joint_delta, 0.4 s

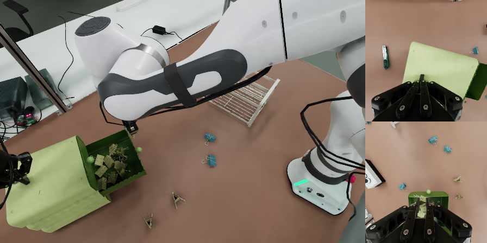R joints 53 23 -19 -96 9 117 137, 519 -118 227, -1 1 -100, -96 26 1, 22. L joints -16 24 -18 -92 7 116 -34, 582 196 234, 0 -1 -100, -1 -100 1, 0. Camera 153 3 780, 40 -39 -83, -70 -72 0

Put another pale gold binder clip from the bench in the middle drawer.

R534548524500502546557478 L500506501496501509500499
